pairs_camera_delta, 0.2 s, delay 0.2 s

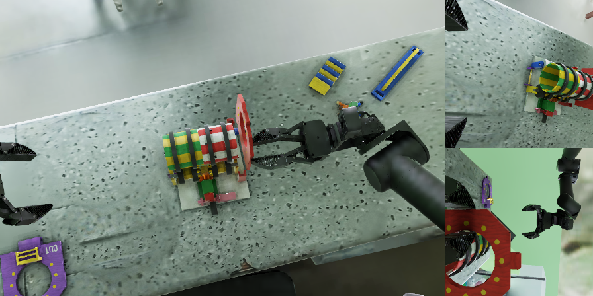R 70 9 890, -98 18 -6, -18 -95 26, 31. L -352 67 827, 52 3 85, 41 87 -28, 105. Camera 1018, 0 -31 -95

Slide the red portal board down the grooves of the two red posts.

R: position x=-12 y=+4 z=+1 rotation rx=+0.0 ry=-0.1 rz=-0.5 grip=-31 | L: position x=+0 y=+0 z=+0 rotation rx=+0.0 ry=+0.1 rz=+0.0 grip=+1
